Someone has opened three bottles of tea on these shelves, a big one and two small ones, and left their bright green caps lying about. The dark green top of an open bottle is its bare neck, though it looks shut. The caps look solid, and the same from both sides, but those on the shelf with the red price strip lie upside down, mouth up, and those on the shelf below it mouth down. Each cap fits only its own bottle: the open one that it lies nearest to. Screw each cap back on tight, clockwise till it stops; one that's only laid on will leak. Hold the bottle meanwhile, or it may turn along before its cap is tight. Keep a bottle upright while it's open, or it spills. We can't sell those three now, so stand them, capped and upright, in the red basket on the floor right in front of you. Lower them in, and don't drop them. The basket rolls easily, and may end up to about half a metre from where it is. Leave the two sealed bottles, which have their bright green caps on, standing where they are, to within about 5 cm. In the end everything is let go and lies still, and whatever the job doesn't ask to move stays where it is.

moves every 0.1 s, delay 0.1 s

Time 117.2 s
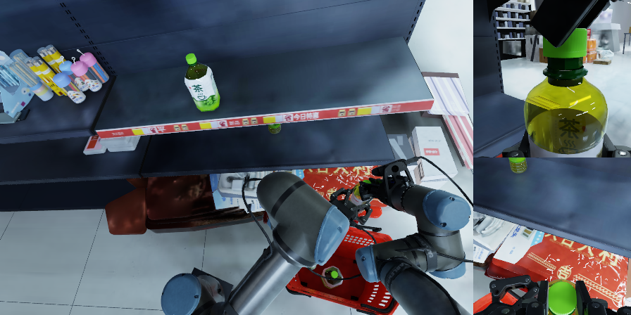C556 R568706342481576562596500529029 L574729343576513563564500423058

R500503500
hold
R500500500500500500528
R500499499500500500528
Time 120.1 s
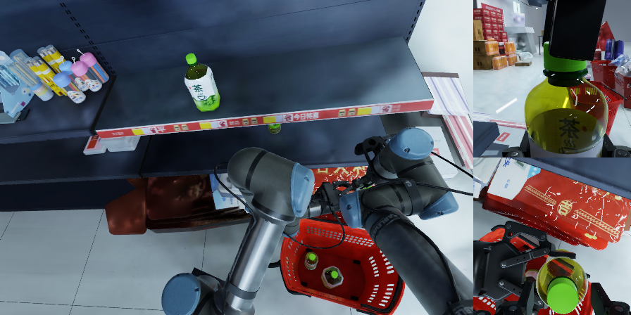C556 R569709340495599515596500529057 L575729340598512517517501401058

R500504499487500496500 L499502500
R500503500489500497500
R500503500494500499500
hold
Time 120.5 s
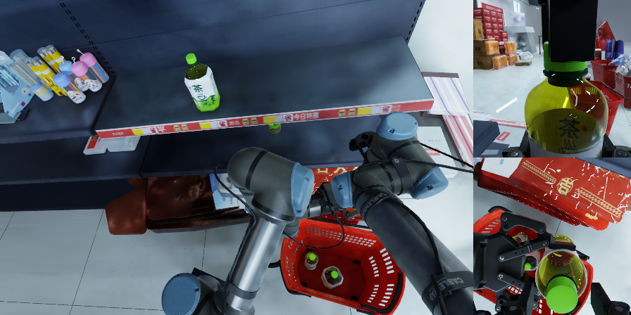C556 R569709340500600501596500529057 L575729340598512517517500401058

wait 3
R501501499
R501500498
R501500497
R500500498500500500460
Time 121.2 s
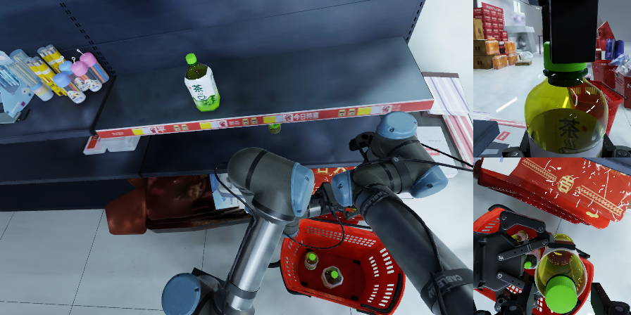C556 R569710340500600500596501529057 L575729340598512517517500401058

R500500499500500500460
R500499499501500500460
R500499499501500500460
R500500499500500500470
